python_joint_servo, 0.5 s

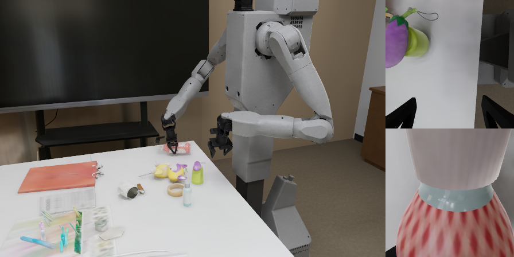R joints -3 -58 46 84 -116 -43 -45, 317 -413 31, -17 6 -98, -32 -95 0, 61. L joints -21 26 -30 -121 -59 33 78, 233 51 180, -1 -31 -95, -100 3 0, 69. Torso joints -100. Base. Camera 972 1538 929, -35 -87 -34, -93 37 0
right.servo_j([-0.053, -1.004, 0.805, 1.472, -2.029, -0.758, -0.793])
right.gripper.move(0.061)
left.servo_j([-0.374, 0.445, -0.520, -2.118, -1.035, 0.583, 1.354])
left.gripper.move(0.069)
torso.move(-0.100)
base.move(0.000, 0.000, 0.000)

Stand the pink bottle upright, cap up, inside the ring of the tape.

right.servo_j([-0.079, -1.168, 0.875, 1.780, -1.931, -0.641, -0.794])
right.gripper.move(0.020)
left.gripper.move(0.070)
